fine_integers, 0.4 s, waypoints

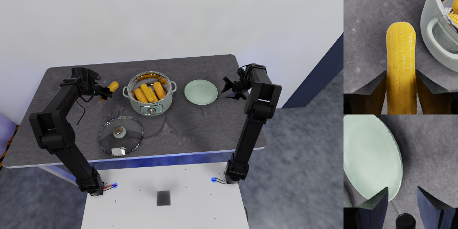R 433 -361 78, 28 50 -82, -44 -69 -57, 34. L 455 271 141, 53 -37 -76, -55 -83 1, 34. Camera -199 -40 860, 55 -2 -83, -7 -100 -3
43301,-36117,7817,-24484,6987,-1855,3440,45524,27065,14077,26512,-7965,9627,3409

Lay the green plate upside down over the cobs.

44179,-34451,5162,-24488,6972,-1807,3376,45571,23690,15630,27166,-6633,10252,0
